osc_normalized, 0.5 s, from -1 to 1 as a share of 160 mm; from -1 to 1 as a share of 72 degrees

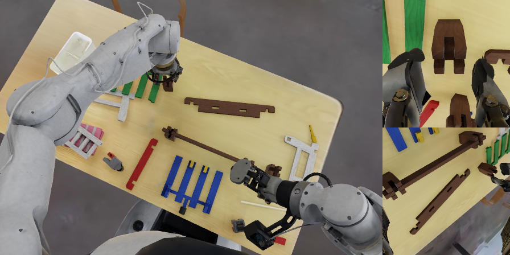R 281 -69 243, -1 65 -76, 17 75 64, 120. L 516 262 85, 0 0 -100, 35 -94 0, 45. Camera 204 42 920, 22 9 -97, 39 -92 0

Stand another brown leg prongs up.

[0.000, 0.000, 0.000, 0.000, 0.000, 0.000, -1.00, 0.002, -0.001, -0.198, 0.000, 0.000, 0.000, 0.23]
